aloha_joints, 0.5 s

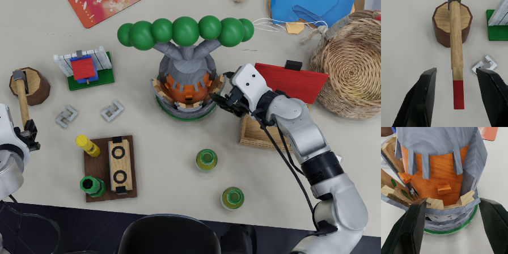R joints -62 -51 44 16 57 23 32, 384 -52 110, 46 76 -45, 84 -54 -6, 48. L joints -7 63 39 -14 -102 73 48, 275 334 116, 67 22 -71, 31 -95 0, 37. Camera 96 -14 917, 24 2 -97, 7 -100 0
[-0.118, 1.099, 0.680, -0.241, -1.784, 1.276, 0.835, 0.46, -1.081, -0.883, 0.773, 0.283, 0.998, 0.398, 0.564, 0.59]

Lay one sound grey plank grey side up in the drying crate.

[-0.118, 1.099, 0.680, -0.241, -1.784, 1.276, 0.835, 0.47, -1.173, -1.020, 0.773, 0.174, 1.044, 0.554, 0.636, 0.45]
